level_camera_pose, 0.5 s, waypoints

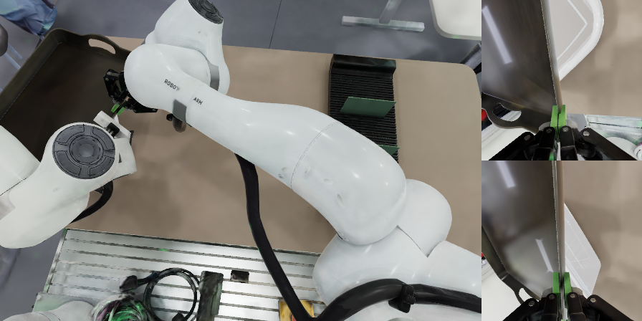R -286 626 386, -67 74 -10, 73 62 -28, 4. L -355 629 214, -49 85 19, 79 53 -31, 3. Camera 762, 0 93 37, 100 0 0
R429657347433574490573562472004 L411657303451585519579553469003

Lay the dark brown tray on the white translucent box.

R429657347433574490573563472026 L411657303451585519579553469000
